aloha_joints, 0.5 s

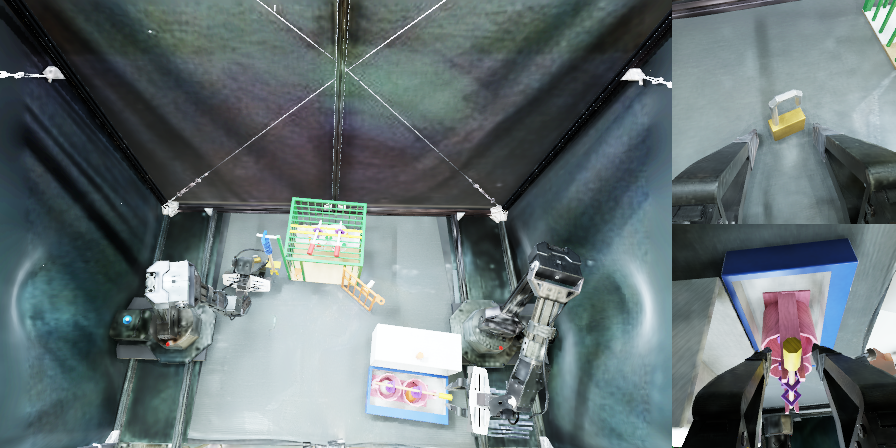R joints 73 -22 49 -29 62 -82, -185 -314 120, 6 41 -91, -99 17 1, 30. L joints 11 16 65 102 57 -169, 221 265 11, 86 -12 -49, -14 -99 -1, 44. Camera -216 10 1234, 44 -1 -90, 1 -100 2
[0.184, 0.272, 1.127, 1.781, 0.999, -2.949, 0.73, 1.278, -0.390, 0.854, -0.501, 1.087, -1.438, 0.50]

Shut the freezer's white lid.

[0.184, 0.272, 1.127, 1.781, 0.999, -2.949, 0.73, 1.223, -0.432, 0.678, -0.384, 1.318, -1.479, 0.50]
